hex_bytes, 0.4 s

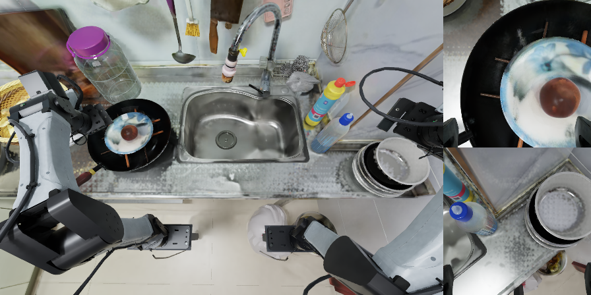R 404 375 207, 34 83 45, 79 0 -61, 98. L -416 508 311, -29 87 39, 81 0 58, 86. Camera 709, -2 91 42, 100 2 0

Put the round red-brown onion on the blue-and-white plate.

80080080080080080000085165074B8697BD73C1EA
